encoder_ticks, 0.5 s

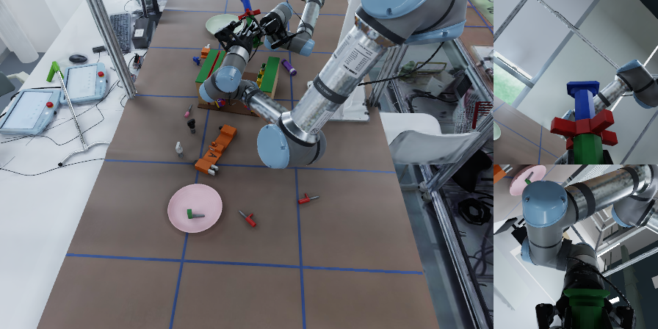R joints 19 -54 88 14 79 229, 389 68 374, 39 91 14, -75 22 62, 31. L joints -43 -132 -75 -220 -125 -77, 406 34 407, -21 -97 7, -77 21 61, 31. Camera 377 1112 1026, 3 -58 -82, -100 -4 0
2263,1433,3051,2211,2944,4651,31,1555,542,1198,-455,627,1175,31

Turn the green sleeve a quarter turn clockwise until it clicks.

2264,1433,3051,2211,2944,4651,0,1555,542,1198,-455,627,1176,50
